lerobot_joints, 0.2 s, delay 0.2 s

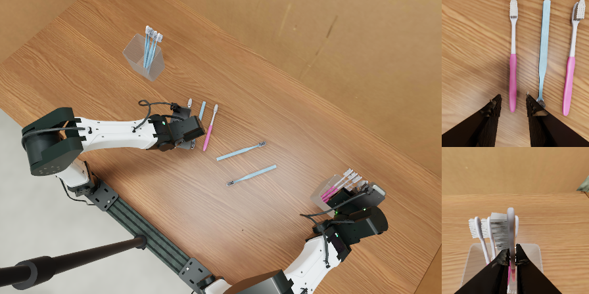R joints -23 105 64 4 -16 -13, 476 -411 144, 82 -6 -58, -6 -100 2, 4. L joints -30 102 55 -32 -19 -55, 315 130 41, 33 19 -93, 45 -89 -3, 36. Camera 170 -147 946, 21 15 -97, 62 -79 1
{"right_j1.pos": -23.1, "right_j2.pos": 105.4, "right_j3.pos": 63.9, "right_j4.pos": 4.2, "right_j5.pos": -15.9, "right_j6.pos": -13.2, "right_grip.pos": 4, "left_j1.pos": -29.9, "left_j2.pos": 101.7, "left_j3.pos": 55.5, "left_j4.pos": -32.2, "left_j5.pos": -19.0, "left_j6.pos": -54.7, "left_grip.pos": 37}

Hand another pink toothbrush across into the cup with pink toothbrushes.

{"right_j1.pos": -23.3, "right_j2.pos": 105.3, "right_j3.pos": 62.0, "right_j4.pos": 4.2, "right_j5.pos": -16.6, "right_j6.pos": -12.7, "right_grip.pos": 0, "left_j1.pos": -26.5, "left_j2.pos": 104.4, "left_j3.pos": 54.9, "left_j4.pos": -27.2, "left_j5.pos": -18.2, "left_j6.pos": -51.3, "left_grip.pos": 36}
